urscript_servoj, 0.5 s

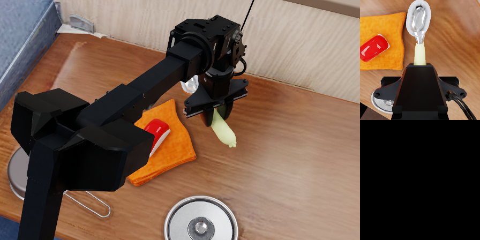R joints -10 35 -15 3 70 -58, 408 -69 57, -2 0 -100, 73 -69 -1, 21. Camera 10 -167 614, 54 21 -81, 36 -93 0
servoj([-0.1708, 0.6124, -0.2684, 0.0496, 1.2290, -1.0153])
rq_move(161)

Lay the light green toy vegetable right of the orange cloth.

servoj([-0.2751, 0.5833, -0.2100, 0.0388, 1.1880, -0.7274])
rq_move(253)
